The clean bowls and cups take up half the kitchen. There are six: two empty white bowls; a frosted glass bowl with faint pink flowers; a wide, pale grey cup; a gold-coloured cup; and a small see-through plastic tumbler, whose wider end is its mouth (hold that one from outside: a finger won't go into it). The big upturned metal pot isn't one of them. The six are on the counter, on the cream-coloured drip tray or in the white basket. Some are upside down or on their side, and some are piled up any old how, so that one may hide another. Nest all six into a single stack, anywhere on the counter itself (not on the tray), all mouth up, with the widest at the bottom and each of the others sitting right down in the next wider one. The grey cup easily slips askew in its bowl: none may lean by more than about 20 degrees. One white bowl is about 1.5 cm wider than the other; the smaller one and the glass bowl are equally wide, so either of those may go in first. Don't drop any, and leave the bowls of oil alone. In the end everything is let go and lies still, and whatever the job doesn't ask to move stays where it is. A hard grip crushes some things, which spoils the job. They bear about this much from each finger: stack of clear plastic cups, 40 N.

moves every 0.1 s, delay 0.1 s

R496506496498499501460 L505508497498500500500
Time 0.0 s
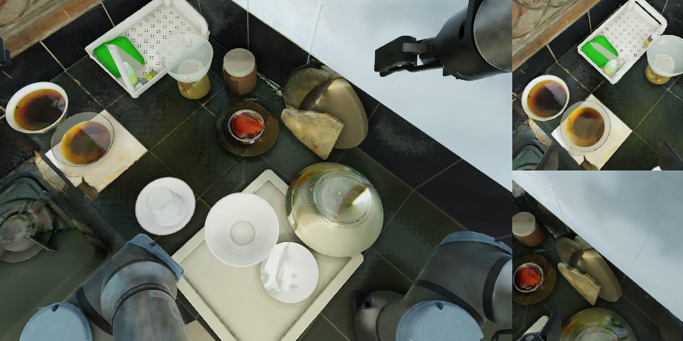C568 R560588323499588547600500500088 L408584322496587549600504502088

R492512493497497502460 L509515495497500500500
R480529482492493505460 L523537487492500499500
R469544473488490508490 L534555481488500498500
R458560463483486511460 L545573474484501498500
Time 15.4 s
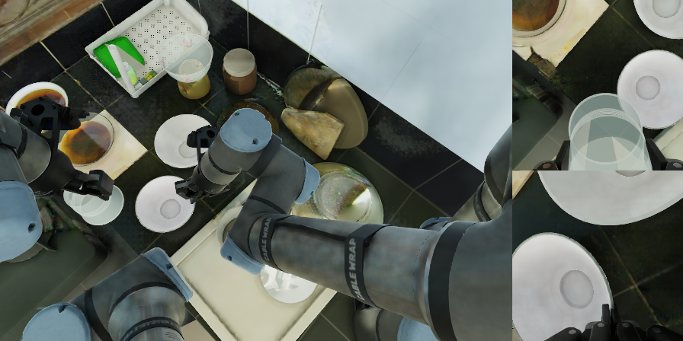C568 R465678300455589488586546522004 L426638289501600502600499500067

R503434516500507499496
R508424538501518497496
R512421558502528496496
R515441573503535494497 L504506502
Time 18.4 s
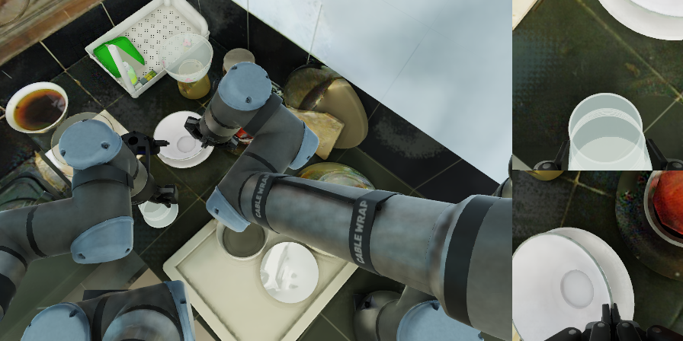C568 R472670334464592515588538472004 L444676295499600500600501501067

R501507499501500500511 L500505500500500500520
R500504499500500500511 L500503500500500500520
R501503499 L500501500500500500519
R501502499
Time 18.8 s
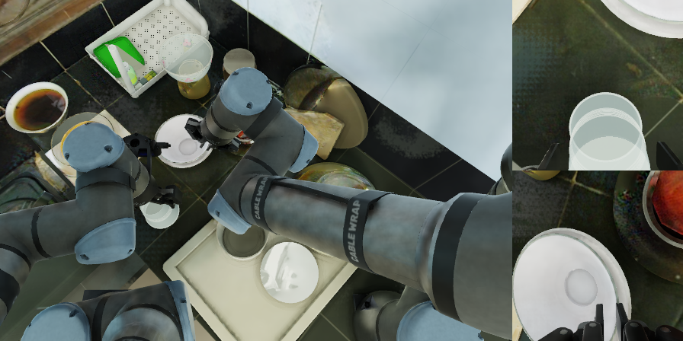C568 R472672334464592515588539472015 L444677295499600500600501501086

R501502499
R501501499
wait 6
R503493498
R506485497
R515470490500498499515 L500491500
R522458483501497498515 L500482500
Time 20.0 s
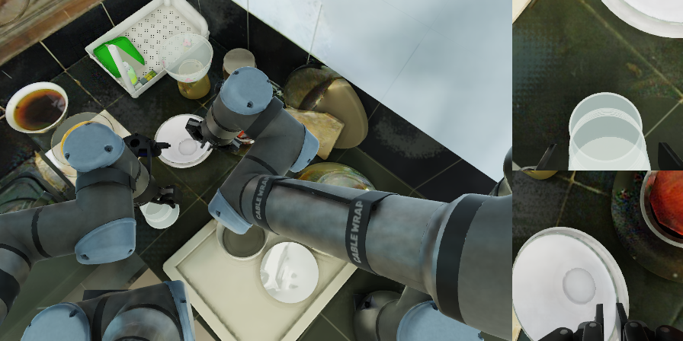C568 R473671333464592515588538472015 L444678295499600500600501501087

R535460465500491494515 L500463504500502500500
R544465449499486490515 L501448508501504500500
R553473433498481487500 L505446525502513502500
R559478422498478485500 L509450541503521503500
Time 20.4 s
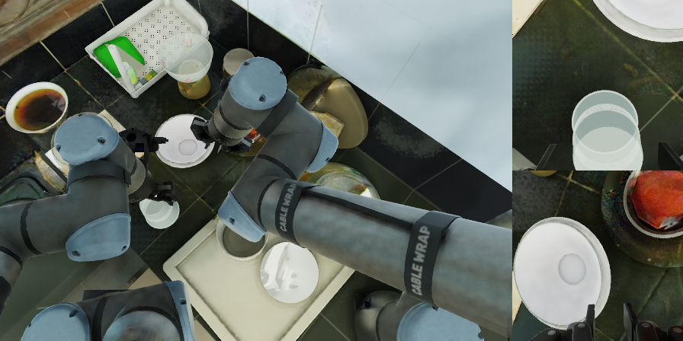C568 R480662326468594513591534478030 L444671296499600499600501500087

R563482416497476483500 L514454564505532505460
R565483413497475483500 L518458581506541507460
R563486416497476483500 L522460594507548508460
R560489421498477484500 L524460602508552509490
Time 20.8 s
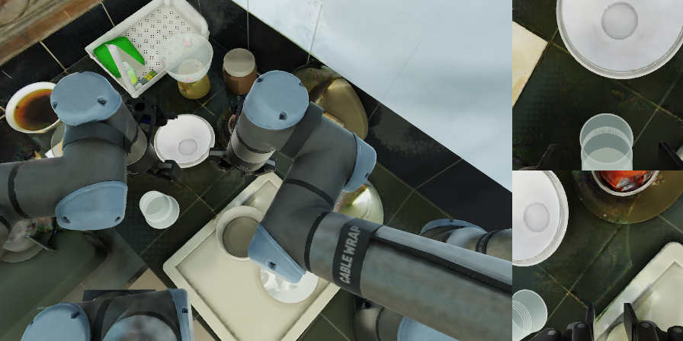C568 R494657306479598505598521495030 L447659309496600503597505476081

R552492432498480486500 L525461606508554509460
R545495441498483488500 L526461608508555509471
R534497456499487491500 L526464608508554509483
R525498467499491494500 L525467606508554509482
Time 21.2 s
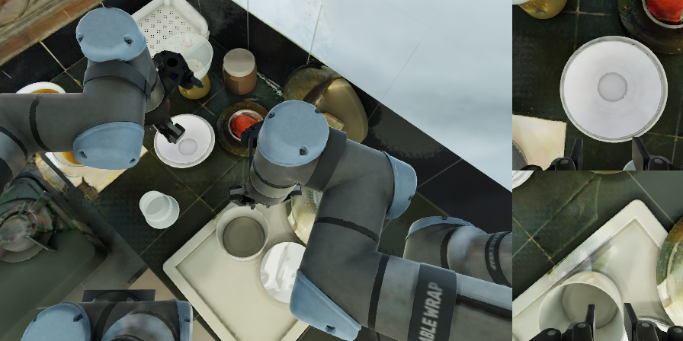C568 R507654289490600500599510512030 L453650333492599512577514438043

R516499480500494496500 L523474598507549508491
R509499488500497498500 L522479590507546508500
R505500494 L518485577506539506500
R502500497 L516489565505533505500
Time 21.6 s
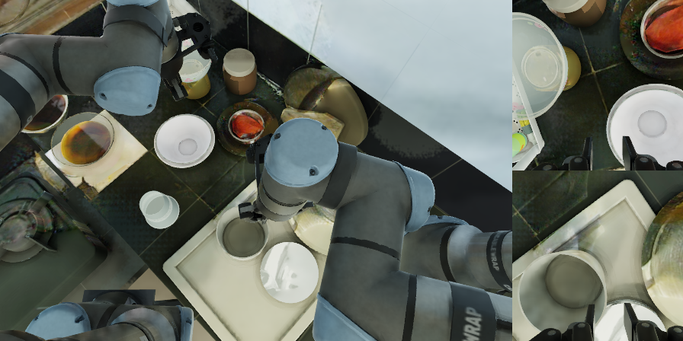C568 R512654283495600499598506518030 L458643357493597521544522413030

L512492549504525504500
L509495536503518503500
L506496523502511502500
L504498514501506501500
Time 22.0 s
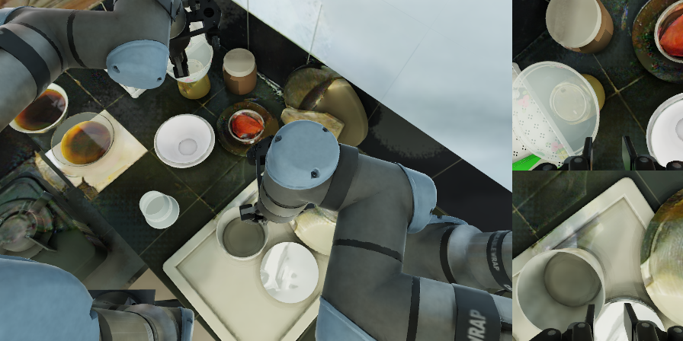C568 R513654282495600499598505518030 L462641370495596526522527406030

L502498508500503501500
L501498505
L501499503
hold
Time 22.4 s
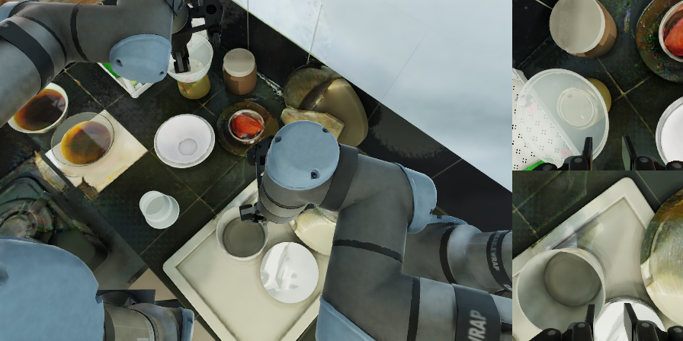C568 R512654282495600499598505518030 L462641372495596527518527405030

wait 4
L500508502
L499517503
L499530506
L498541507500501499500
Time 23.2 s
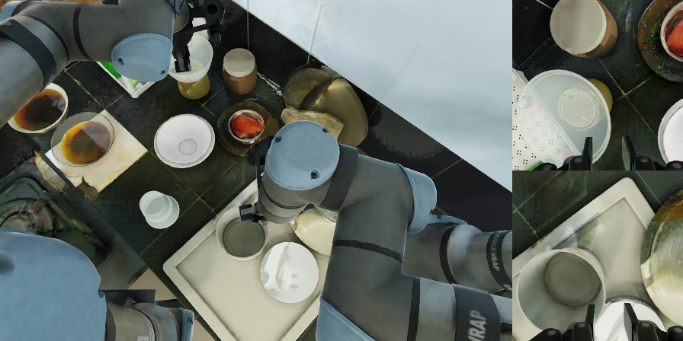C568 R512654282495600499598505518030 L462642373495596527518527405030

L498546508
L497548510
L497542508
L498535507
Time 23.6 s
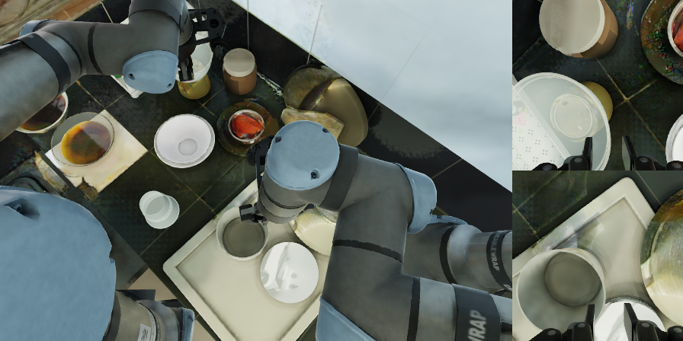C568 R512654282495600499598505518030 L462652375495596527517527405030

L498524505
L499515503
L499509501499500500470
L499505500499500500470
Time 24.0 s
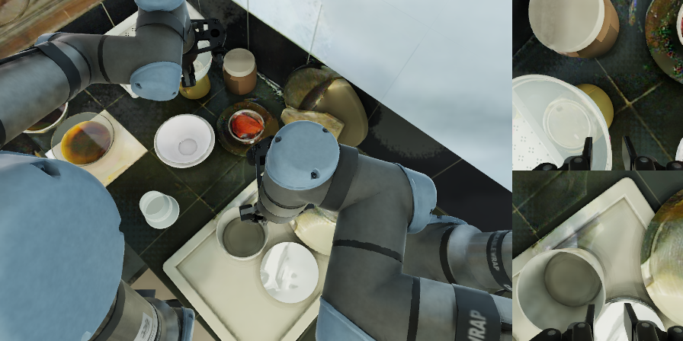C568 R512654282495600499598505518030 L462659377496596527517527405030

L499503500499500500470
L499502500
L499500500500500500481
hold
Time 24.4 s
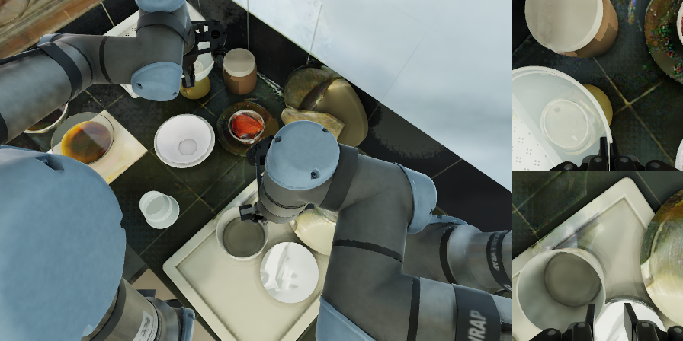C568 R512654282495600499598505518030 L462660377496596526517527405004

hold
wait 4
L499490499
L499480499
L499465493
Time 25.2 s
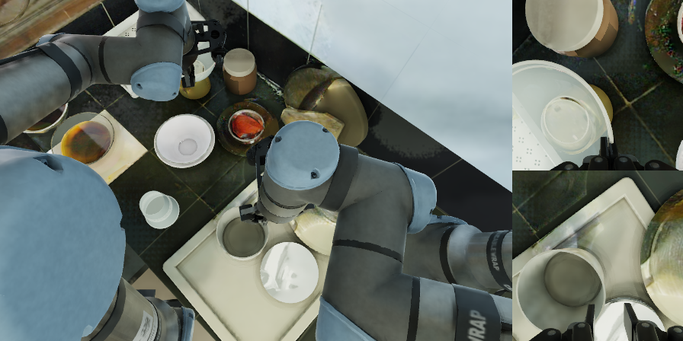C568 R512654282495600499598505518030 L462659377496596526517526405003

L500452488500499500497
L500459463500498499497
L499469441501497498497
L499484417501495497497
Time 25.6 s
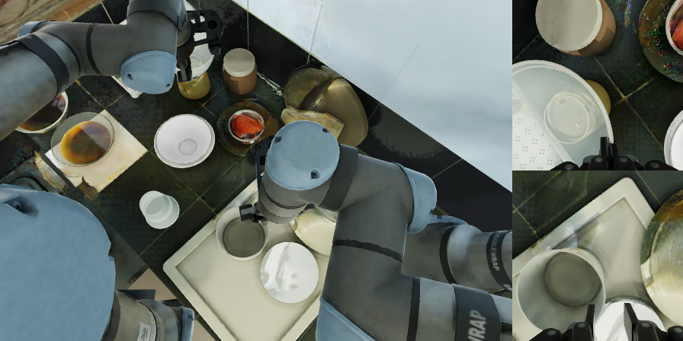C568 R512654282495600499598505518030 L461650373496596526517526405003

L499496399500495496497
L499508393500494495497
L499517392500495495497
L500525405500495496497
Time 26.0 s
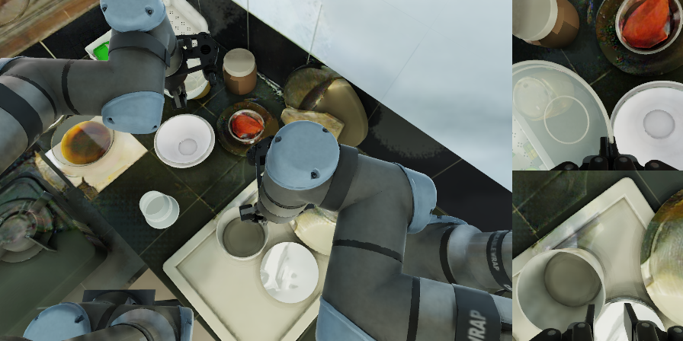C568 R512654282495600499598505518030 L461648351497597526522526406003

L500529417501496497497
L500527438501497497497
L500522455501498498497
L500515472
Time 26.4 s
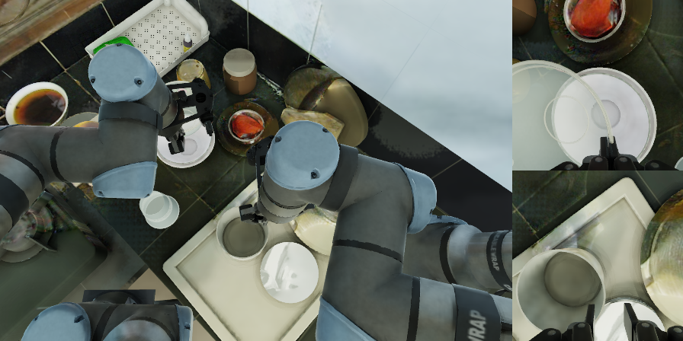C568 R512654282495600499598505518030 L461654330499596526526526407003

L500509484
L501504492
L501502497
hold
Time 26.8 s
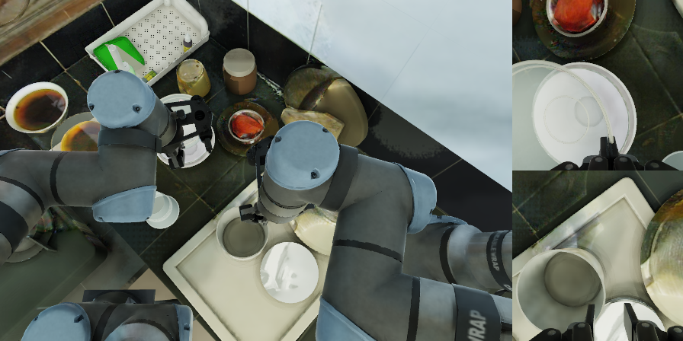C568 R512654282495600499598505518030 L460657325500596527527526407003

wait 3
L500509497499500501497
L499518493498500502497
L499528493
L499535494
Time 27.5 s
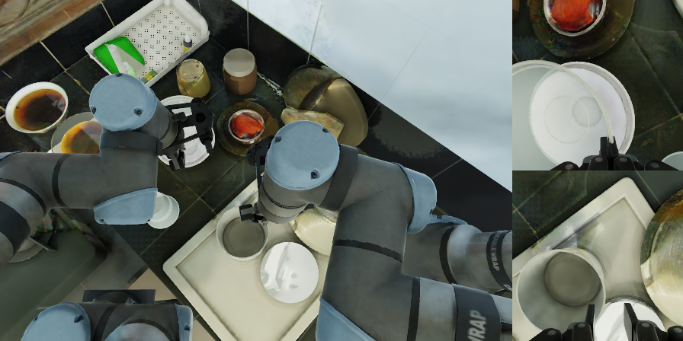C568 R512654282495600499598505518030 L460659324499596526527525407003

L499534496
L499530497
L500521498500500500515
L500514499500500500515
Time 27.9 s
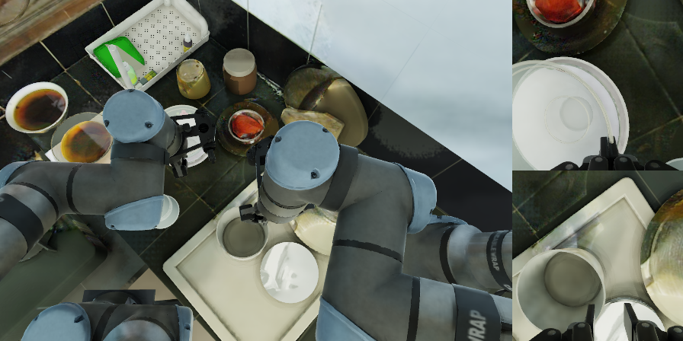C568 R512654282495600499598505518030 L460667323498597525527525407003

L500508499500500500515
L500504499500500500515
L500503499500500500507
hold
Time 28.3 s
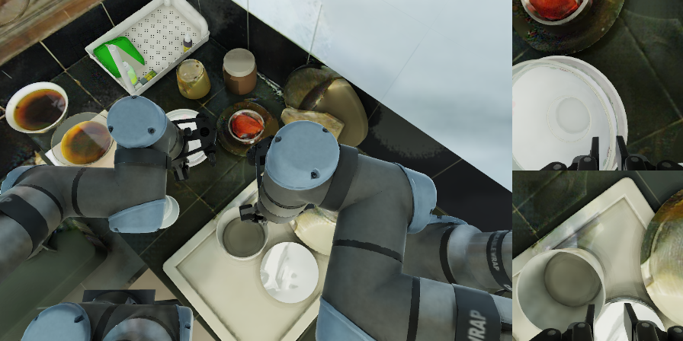C568 R512654282495600499598505518030 L460669323498597526527525407018

hold
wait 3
R499510499
R499519499
R498534498
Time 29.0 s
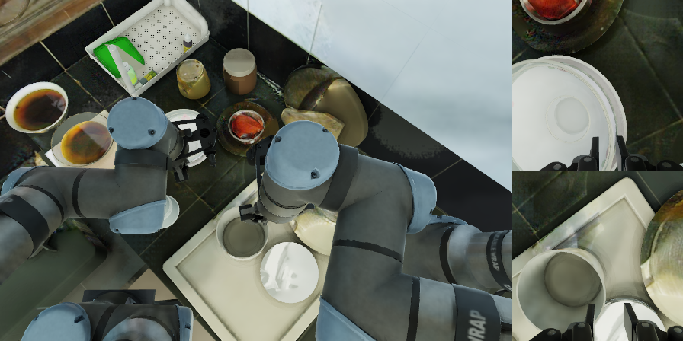C568 R512655282495600499598505518030 L460670323498597526527525407018

R498545497
R498550497
R498552497
R499545498
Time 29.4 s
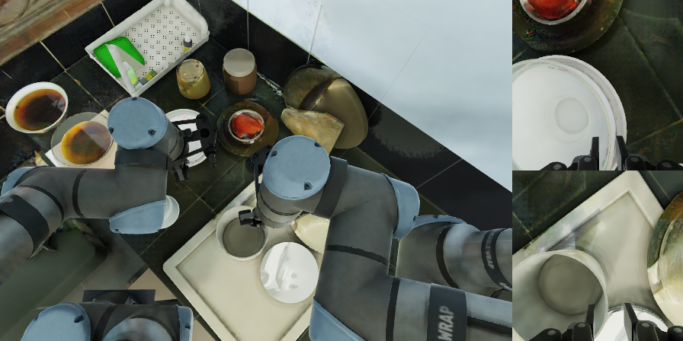C568 R512664282495600499598505518030 L460670323498597526527525407018

R499537498
R500526499
R500516499
R500509499500499499470
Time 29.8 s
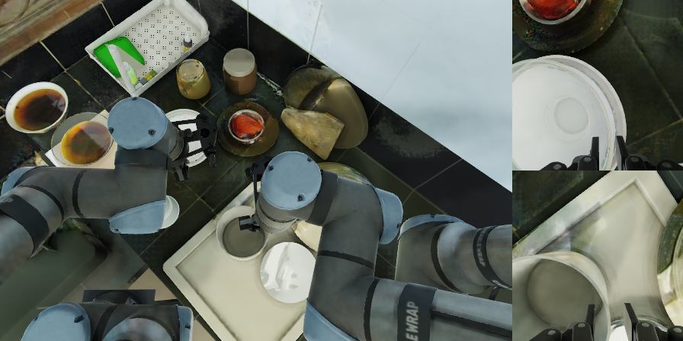C568 R511673281495600499598505518030 L460670323498597525527525407018

R500505499500499499470
R500503499500499499470
hold
R500501500500500500485
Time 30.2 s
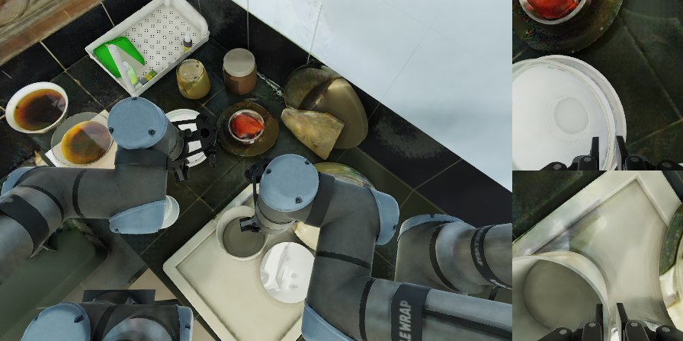C568 R511675281495600499598505518010 L460670323498597525527525407018

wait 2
L500489498
L500479495
R501491500 L499463499499499500540
R501481500 L498451504498499500540
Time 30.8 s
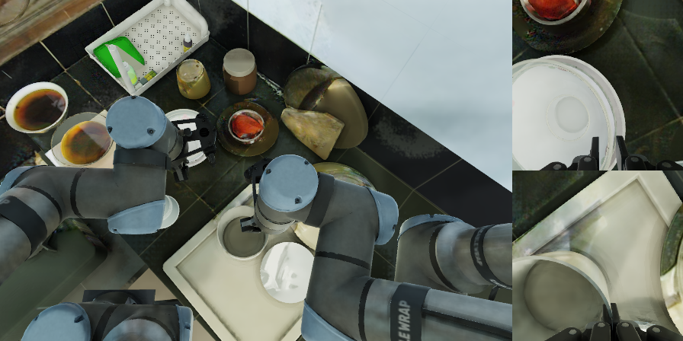C568 R511675281495600499598505518003 L460668322498597525527525407018

R497460506 L494446529496496500540
R492441512 L489445552494494499540
R479433531 L485445575492492499540
R468430548 L481446590491491499540
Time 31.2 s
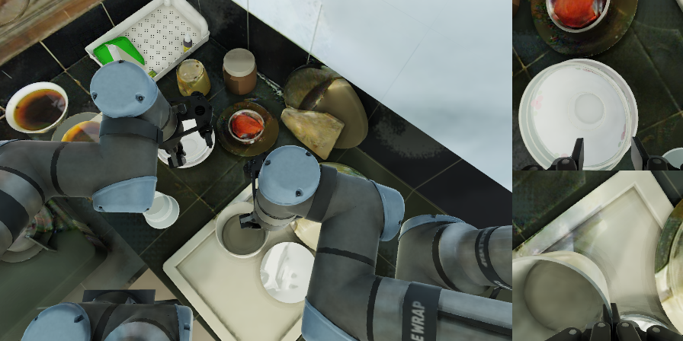C568 R510667282495600499598505518003 L459656328498597523529522407052

R458431563500499500497 L480447599490490498529
R452433574 L478447604490489498529
R449435580 L472447604490489498522
R447437583 L465447603489489498508
